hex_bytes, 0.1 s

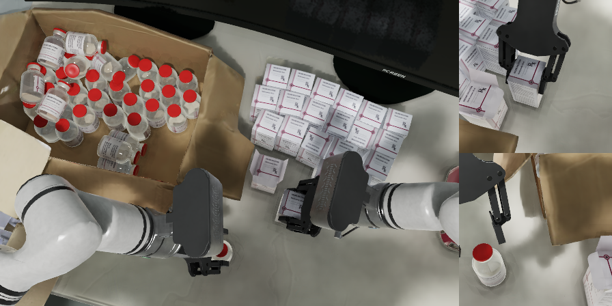R 100 822 166, -54 83 17, 30 0 95, 40. L -16 787 96, 48 88 1, 2 0 -100, 41. Camera 882, 0 96 30, 100 0 0

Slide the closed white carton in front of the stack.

7EC8B28038008008006D47F37A26D0800800800536
